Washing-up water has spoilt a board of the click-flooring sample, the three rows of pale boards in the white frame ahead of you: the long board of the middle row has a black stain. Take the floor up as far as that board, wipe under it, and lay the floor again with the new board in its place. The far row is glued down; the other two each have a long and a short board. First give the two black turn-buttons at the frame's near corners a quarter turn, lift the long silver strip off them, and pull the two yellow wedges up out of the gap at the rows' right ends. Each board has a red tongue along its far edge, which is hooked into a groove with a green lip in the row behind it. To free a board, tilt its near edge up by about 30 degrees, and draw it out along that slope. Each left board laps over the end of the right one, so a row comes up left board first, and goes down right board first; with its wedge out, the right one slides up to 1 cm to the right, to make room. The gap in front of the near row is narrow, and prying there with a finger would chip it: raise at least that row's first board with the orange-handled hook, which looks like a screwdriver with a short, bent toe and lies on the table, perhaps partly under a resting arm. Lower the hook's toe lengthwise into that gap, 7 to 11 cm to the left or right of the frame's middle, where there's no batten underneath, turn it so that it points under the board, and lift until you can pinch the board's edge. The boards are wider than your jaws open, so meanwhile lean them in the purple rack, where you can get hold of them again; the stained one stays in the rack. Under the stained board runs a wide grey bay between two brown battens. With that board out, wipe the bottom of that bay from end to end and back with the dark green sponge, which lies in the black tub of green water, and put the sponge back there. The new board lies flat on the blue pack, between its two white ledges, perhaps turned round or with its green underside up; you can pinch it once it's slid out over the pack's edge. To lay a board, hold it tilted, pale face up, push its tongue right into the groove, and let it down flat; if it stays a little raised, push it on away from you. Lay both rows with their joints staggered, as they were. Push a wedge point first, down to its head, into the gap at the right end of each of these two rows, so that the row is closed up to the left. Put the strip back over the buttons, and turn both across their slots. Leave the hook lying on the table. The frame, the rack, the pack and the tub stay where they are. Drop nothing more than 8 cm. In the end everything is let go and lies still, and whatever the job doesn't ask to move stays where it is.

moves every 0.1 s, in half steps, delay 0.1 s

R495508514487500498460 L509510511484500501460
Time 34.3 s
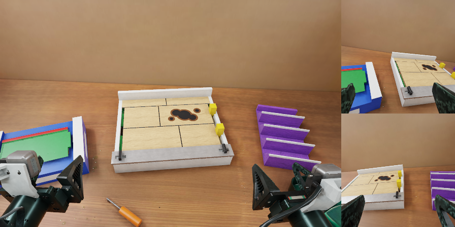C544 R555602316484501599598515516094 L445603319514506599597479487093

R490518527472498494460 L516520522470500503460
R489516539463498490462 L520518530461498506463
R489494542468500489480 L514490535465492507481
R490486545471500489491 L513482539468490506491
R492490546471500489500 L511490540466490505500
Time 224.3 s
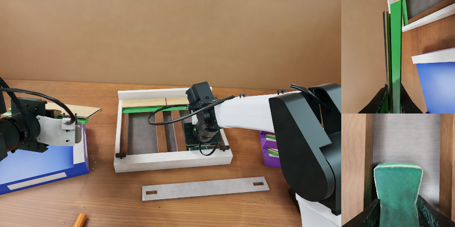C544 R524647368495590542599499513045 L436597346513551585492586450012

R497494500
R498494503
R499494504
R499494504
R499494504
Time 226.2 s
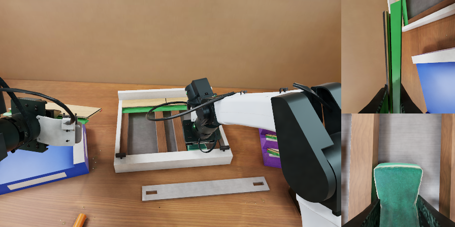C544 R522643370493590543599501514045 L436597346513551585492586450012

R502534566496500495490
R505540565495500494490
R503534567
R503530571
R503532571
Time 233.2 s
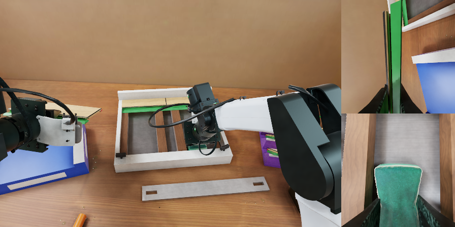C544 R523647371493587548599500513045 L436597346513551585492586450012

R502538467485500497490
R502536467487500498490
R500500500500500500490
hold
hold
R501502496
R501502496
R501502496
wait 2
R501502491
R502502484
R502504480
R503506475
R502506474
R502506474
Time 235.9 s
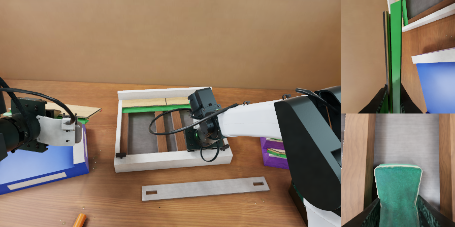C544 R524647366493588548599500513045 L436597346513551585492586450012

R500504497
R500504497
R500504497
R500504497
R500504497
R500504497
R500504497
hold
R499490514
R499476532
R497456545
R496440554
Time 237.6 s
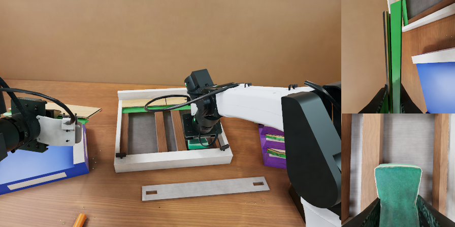C544 R522638368495591541599500514045 L436597346513551585492586450012

R504440545516502502490
R519426531516500502490
R531404522516500502490
R546376511518498503490
R556350508523498506490
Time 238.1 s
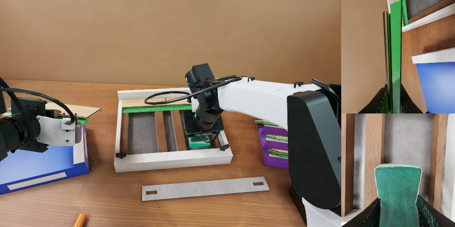C544 R523635367495592538599499515045 L436597346513551585492586450012

R565344503523496506490
R569356493521494505490
R575370482518492503490
R580376474519492501490
R580390472517492500490
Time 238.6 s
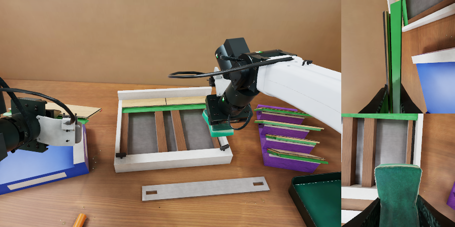C544 R536613359493592539599501517045 L436597346513551585492586450012

R576406471517490500490
R566426474514490501490
R567436469513490499490
R568436468511490498490
R562440473513492499490
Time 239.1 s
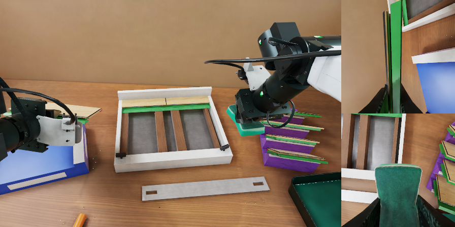C544 R550602349491591539598502520045 L436597346513551585492586450012

R563444474516490499490
R568450468513490499490
R560456472511490498490
R560460472514490498490
R563466467512488497490
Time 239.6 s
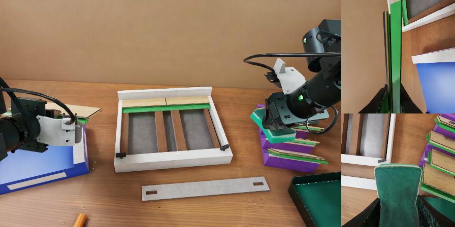C544 R561597341489592539597502523045 L436597346513551585492586450012

R560468469512490497490
R561472470514490495490
R562480466512488497490
R558482468512490497490
R558486471514488495490
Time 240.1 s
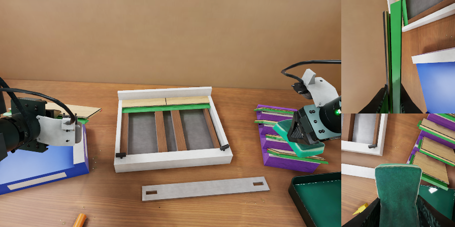C544 R573598331487592537597503525045 L436597346513551585492586450012

R562492466514486495490
R558492468512488494490
R558498468512486494490
R561504467512486494490
R563508464512488494490
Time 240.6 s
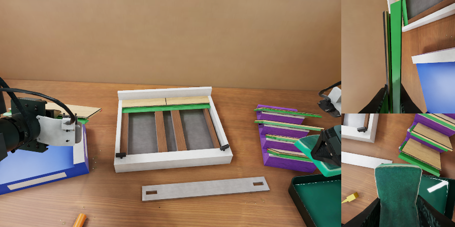C544 R583601324486592537596504528045 L436597346513551585492586450012

R562514466512486494490
R562516466513486492490
R559514473514486491490
R559522476513486489490
R562528479513486489490
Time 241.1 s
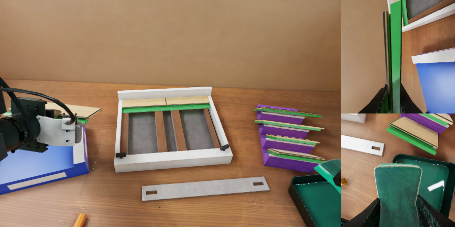C544 R594610313483592535595505531045 L436597346513551585492586450012

R556528481510488493490
R555538483510488493490
R556544484510490493490
R545532488507492493490
R541534491507492493490
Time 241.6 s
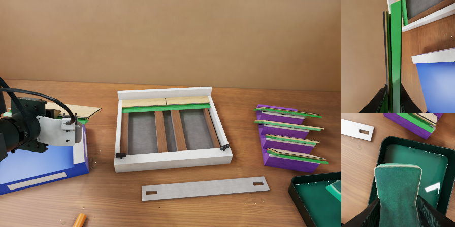C544 R602619307483592536594504535045 L436597346513551585492586450012

R542538493509494491490
R540552492507496493490
R534560495506496495490
R527562500506496495490
R523562502507498497490
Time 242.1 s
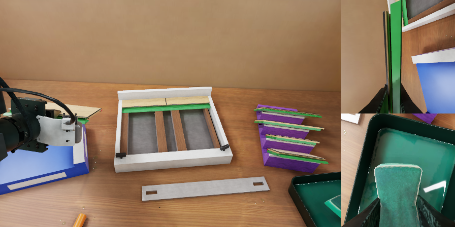C544 R606633304483592536593502538045 L436597346513551585492586450012

R522552504507500497490
R522544504507500497490
R523532506506500495490
R523528506506500495490
R523514506506502495490
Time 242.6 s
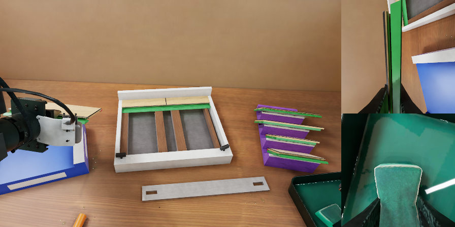C544 R606645303482592536592503539045 L436597346513551585492586450012

R523502506505502496490
R523496506505502496490
R524496508505502496490
R524494508506500495526
R524494508506500495526
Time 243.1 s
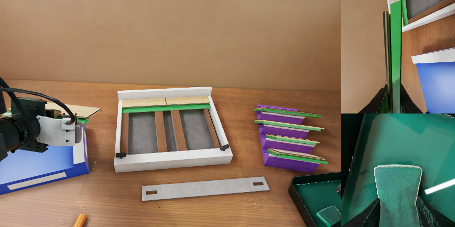C544 R606647303482592536592503539049 L436597346513551585492586450012

R524494508506500495516
R519492509505500496500
R516490509
R513490509
R509478504
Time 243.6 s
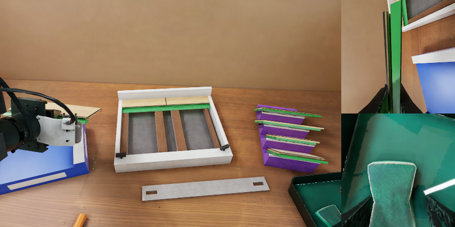C544 R608647304483591537592502539069 L436597346513551585492586450012

R504462501
R502442501
R502424501
R506412505505500494500
R505410504505500494500
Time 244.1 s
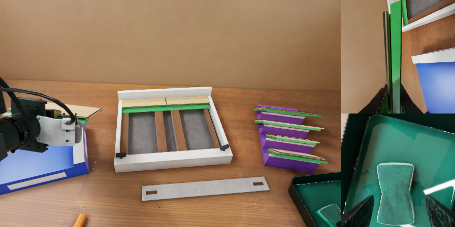C544 R609638304482591537592503539069 L436597346513551585492586450012

R503438502504500495500
R502466501
R498486499
R495490496
R495490496
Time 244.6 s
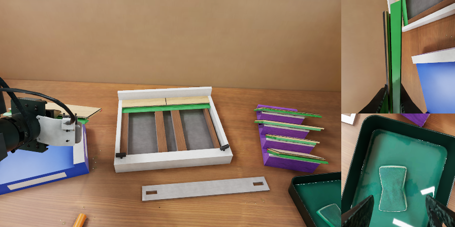C544 R610630305484591539592500539069 L436597346513551585492586450012

R495490496
R498490496
R500492497
hold
hold
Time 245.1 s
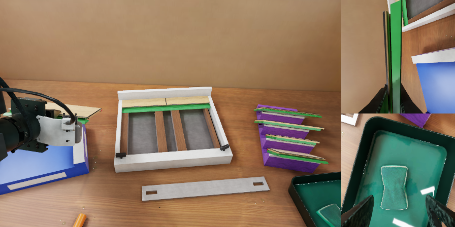C544 R609629305484591539592500539069 L436597346513551585492586450012

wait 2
R490482517500498500500 L523504509500498500490
R480464535503496502500 L546510518500496497490
R472452552506494502500 L566518528500494497490
R465448561506492505500 L566528531496488495490
R463452562507494507500 L560532529494484495490
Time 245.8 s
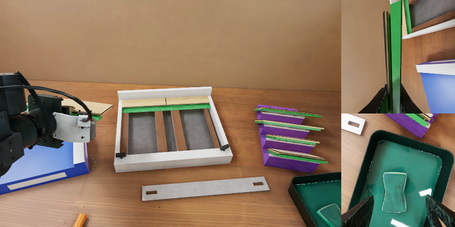C544 R607623309483590540591499542069 L445597349515549586491587452012

R462456566509494509500 L558532530495482496490
R458460568507494510500 L558524532498482496490
R454464570506494512500 L559516535501482496490
R453470572505492514500 L559510538501482496490
R452478574504492515500 L561498542505482496490
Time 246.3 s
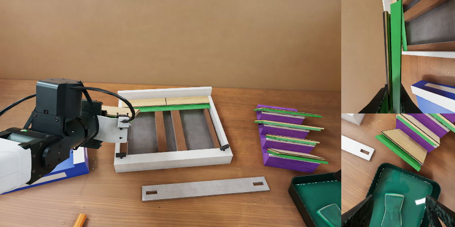C544 R600612322479587545587496549069 L462605354514552584493585448012

R450482575503492517500 L563490546508482496490
R449484577503492517500 L564492544506482495490
R449486577503492517500 L564494544506482495490
R448488576501492516500 L565494543506482495490
R446492577501492516500 L568494542508484496490
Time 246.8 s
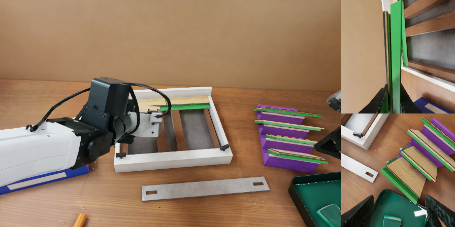C544 R592605337471583547583497555069 L477609361511553584497585447012

R445496579501492516500 L570496543508484496490
R448500578501490516500 L570496543508484496490
R448504581504490515500 L570496543506484495490
R449506584505490514500 L571496542507484493490
R446510582503490512500 L569498541506484495490
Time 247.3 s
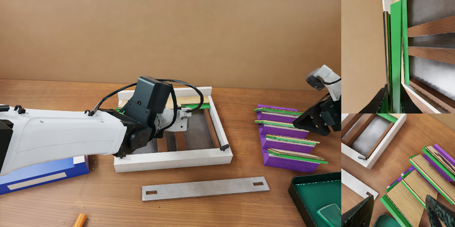C544 R583601352463579549579499562069 L493612368509552585500586448012

R446514582503490512500 L570502536505486496490
R444518583502488514500 L570504536505486496490
R447522580502488514500 L569502535505486496490
R446526582502488514500 L561500532505486496490
R444530580503488512500 L553500529507486497490
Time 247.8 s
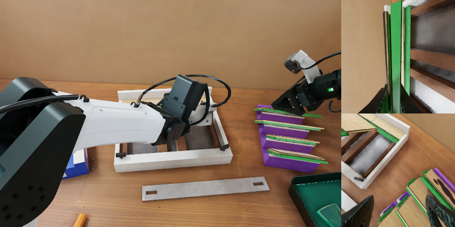C544 R574601368455574550573498568069 L509615375507551586504586448012

R443532582503488512500 L547498527507486497490
R442540579502488514500 L541500525506488499490
R442546579502488514500 L536502521506490499490
R449546567499490512500 L527502517506490499490
R450552558499490512500 L519508514506492499490
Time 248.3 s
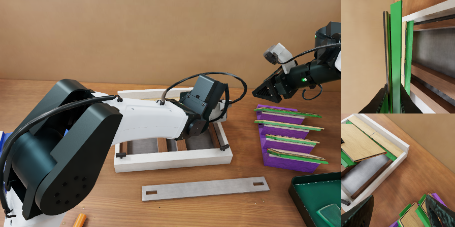C544 R566603383449569551568497573069 L517617380505550586506586449012

R456550554500490510500 L512510514504492501490
R458552548499492509500 L509512514504492501490
R461550541497492508500 L509506514506492499490
R467544528497494508500 L508500513506494499490
R474534518495496506500 L505502514506494499490
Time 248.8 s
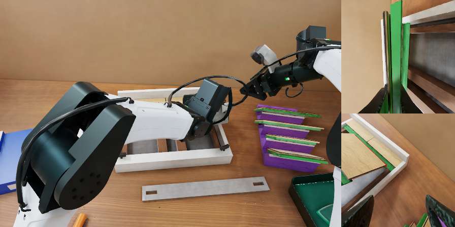C544 R560609393443566550564497577069 L520621382503551586507586449012

R480530510495498506500 L504504515506494499490
R481528509495498504500 L501510516506494499490
R483532507494498505500 L500512517504494501490
R483532507495498504500 L499512514504494501490
R481532506495498504500 L498512516504494501490
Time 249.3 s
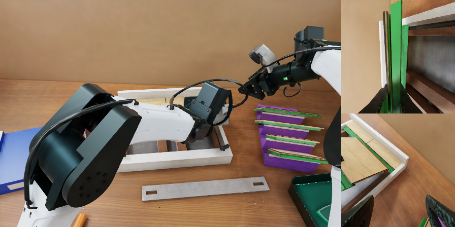C544 R560609394443565550563497577069 L521624383503550586507586450012

R485528504493498503500 L497508518504494501490
R490522500493500503500 L497504515504494501490
R497512500 L495498514504494501490
L495494514504494501490
L495492514504494501490
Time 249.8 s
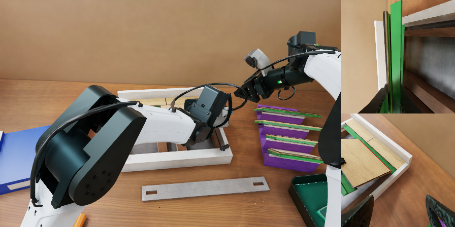C544 R557613395441565548563500578069 L521626383503550586507586449012

L495492514504494501490
L495494514504494501490
L493496510503494502490
L493498507
L495500504
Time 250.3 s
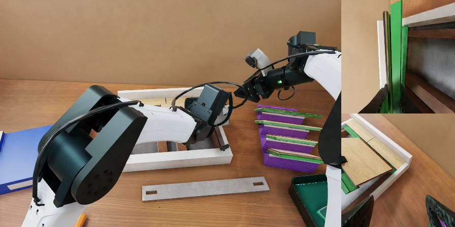C544 R557613395441565548563500577069 L521625385502549587508587451012

L496498502
hold
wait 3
L501510498
L500518497497502500490
L500526497496502502490
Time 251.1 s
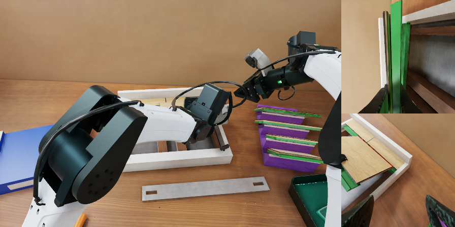C544 R557613395441565548563500577069 L520625385501549587508587452012

L500532497495502504490
L500534497495502504490
L501532496495502504490
L500522497
L501514496
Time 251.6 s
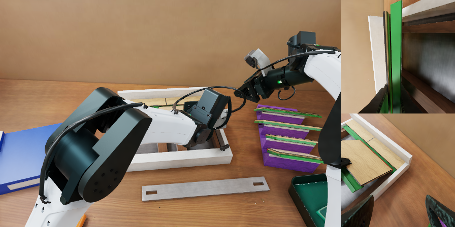C544 R557613395441565548563500577069 L520630385500550586506586450012

L501514496
L501514496
L501514496
L501514496
L501514496
L501510498
L506504499
L505502504
L505500506500500500490
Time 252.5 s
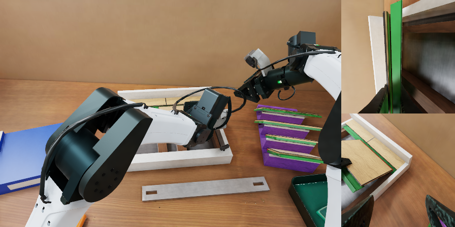C544 R557613395441565548563500577069 L520630385499550586506586450012

L505502511
L502504514
L503502512
L503500507
L505498504
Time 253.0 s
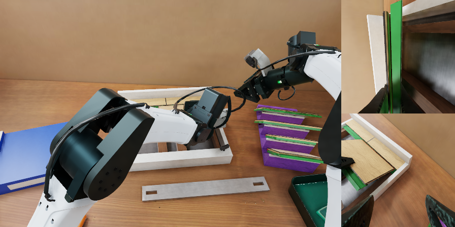C544 R557613395441565548563500577069 L520631387498550587506586450012

L506496502
L506498502
L506498502
L504496501
L504496501
L504496501
L503498500
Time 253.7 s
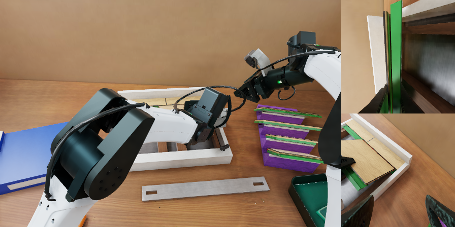C544 R557613395441565548563500577069 L520631387499550586506586450012

hold
hold
L504506495514500501490
L507514490528500503490
L502520484521500505529
L498514489509500504529
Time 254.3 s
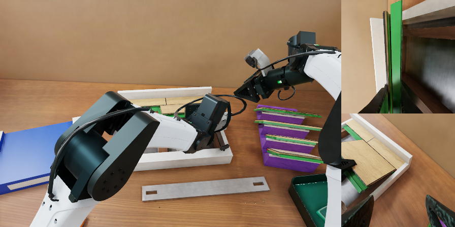C544 R557613395441565548563500577069 L522632387500542591506590458016

L494512491489500502521
L489522487475500504500
L494520491472500497500
L501502498477498488500
L502508497476498485500
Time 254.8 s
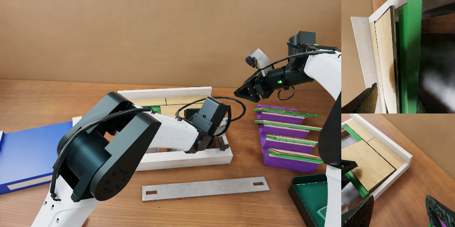C544 R557613395441565548563500577069 L521637385498553585502585447040

L504516495475498487500
L504524495477498488500
L504530495475498490500
L504526495483498493500
L504516498492498494500
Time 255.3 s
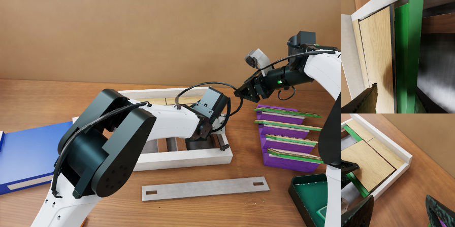C544 R557613395441565548563500577069 L521640384500567574506574433040

L506506485496498495500
L508500471
L509494464497500498500
L505490456
L505474456
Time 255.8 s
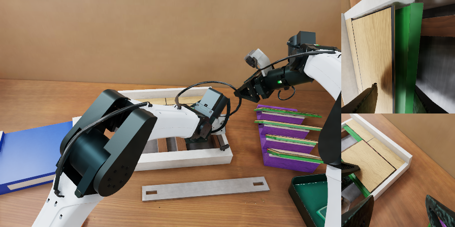C544 R557613395441565548563500577069 L521642383501569572509572431040

L504450461
L504432468498502499500
L503420472
L507430483504500495500
L514438491507500493500
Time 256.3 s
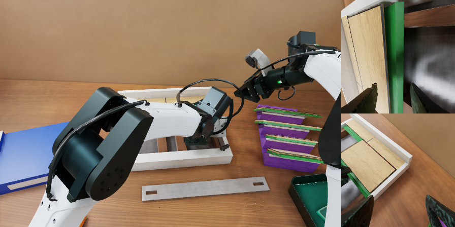C544 R557613395441565548563500577069 L520639377499573569507569428040

L515448493507502493500
L511454491506502495500
L511454491506502495500
L511454491506502495500
L509460491505502496500
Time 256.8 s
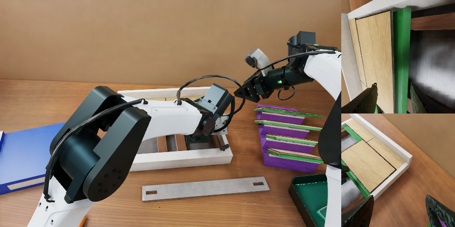C544 R557613395441565548563500577069 L521636377500572570508569428040

L503478492
L496500495
L495514496
L495516496
L494514498
L494514498
L494514498
L494514498
L496512499
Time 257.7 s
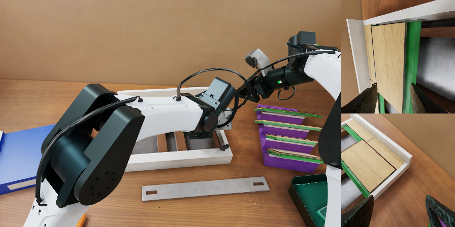C544 R557613395441565548563500577069 L522631377502570571509571430040

L497508500
L497508500
L497508500
L497508500
L497508500
L497506500
L497506500
L499506502
L500506500
R509496477504500495469 L479490505497498493500
R521492454508500489469 L459476509494496488500
R531482436515500483484 L442456512492496480500
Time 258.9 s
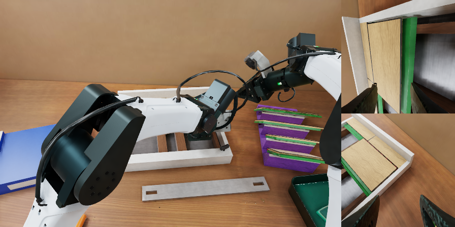C544 R557614392442566547563500578047 L520633376501572570508570429040

R536470430519498477500 L434422519495496469500
R543472430518500476500 L440402518497498463500
R549482429517500473500 L445402514497500460500
R551492430517500470500 L445418507492502460500
R551496430517498470500 L445432504491502461500
